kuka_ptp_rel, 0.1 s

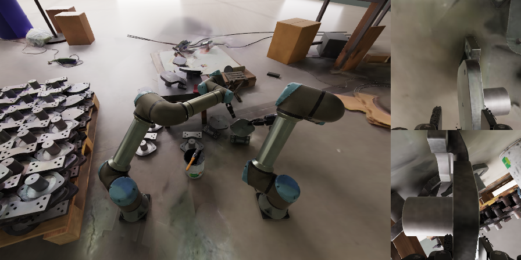R joints 52 -63 101 -60 -39 -132, 513 -345 161, 1 97 -22, -86 13 50, 29. L joints 43 -45 52 -102 -127 44, 532 -226 222, -39 -45 -81, 92 -12 -37, 42. Camera -340 57 954, 71 -1 -71, -2 -100 0

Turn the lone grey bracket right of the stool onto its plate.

R: PTP_REL {A1 -0.14, A2 -0.25, A3 0.32, A4 -0.07, A5 0.00, A6 -0.74}
R: GRIP(27.7)
L: GRIP(42.2)
